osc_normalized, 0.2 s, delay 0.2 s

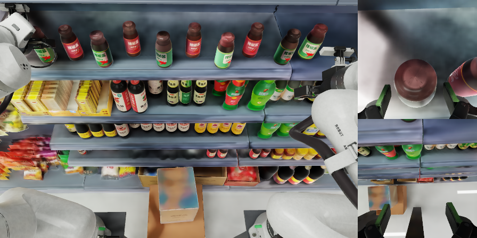R 348 -410 396, 46 1 -89, 0 -100 -1, 86. L 577 498 401, 73 0 -68, 0 -100 0, 80. Camera -119 24 1025, 52 -2 -85, -1 -100 2

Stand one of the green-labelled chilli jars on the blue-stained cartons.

[0.000, 0.000, 0.000, 0.000, 0.000, 0.000, -1.00, -0.002, -0.002, -0.001, 0.000, 0.000, 0.000, -0.89]
